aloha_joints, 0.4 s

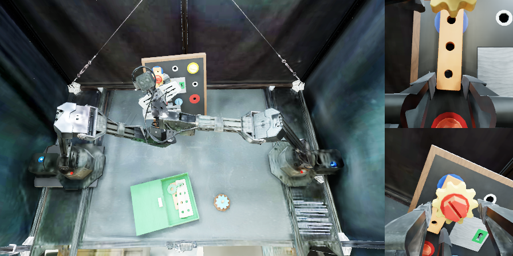R joints -5 37 -41 -74 76 60, 242 101 307, 95 19 -26, 28 -88 38, 53. L joints 6 24 18 89 94 48, 259 107 213, 99 16 5, 16 -99 0, 30. Camera -286 -20 962, 44 -1 -90, -1 -100 0
[0.106, 0.425, 0.322, 1.562, 1.645, 0.831, 0.51, -0.081, 0.645, -0.723, -1.283, 1.332, 1.039, 0.90]

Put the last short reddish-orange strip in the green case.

[0.110, 0.436, 0.336, 1.596, 1.649, 0.818, 0.00, -0.073, 0.643, -0.723, -1.287, 1.335, 1.034, 0.20]
